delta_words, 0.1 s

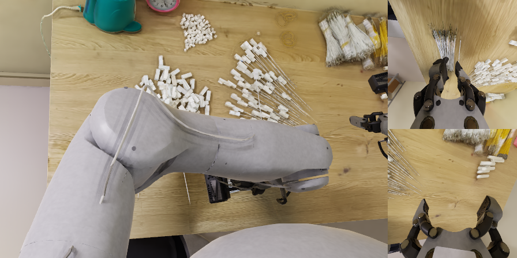R 680 743 264, 15 85 50, 92 -31 25, 121. L 341 792 106, 0 100 0, -20 0 98, 14. Camera 857, 27 93 24, 96 -28 0

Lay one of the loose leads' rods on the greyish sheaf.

R right 0 L right 5 down 13 away 13 tipaway 0 close 2
